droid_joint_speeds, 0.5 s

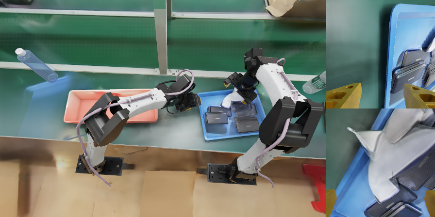R joints -4 110 85 -62 1 44, 369 -321 82, 5 -1 -100, -73 -68 -3, 94. L joints -49 121 84 -19 19 -65, 302 -122 56, 10 -61 -79, 15 -77 62, 43. Camera 5 -7 800, 34 4 -94, 6 -100 -2

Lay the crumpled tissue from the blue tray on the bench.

[0.00, 0.00, -0.06, 0.04, 0.00, 0.02, 0.00, 0.00, 0.00, 0.00, 0.00, 0.00, 0.00, 0.55]
